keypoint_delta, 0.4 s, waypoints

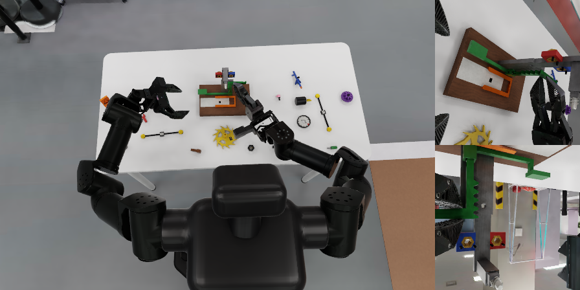R 67 1124 619, -53 4 85, -4 -100 3, 14. L -132 1154 558, 76 59 27, 35 -2 -94, 95. Camera 1250, -1 95 30, 100 1 0

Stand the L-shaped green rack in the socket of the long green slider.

R500500502501480501502509500 L499501500500499500500499500
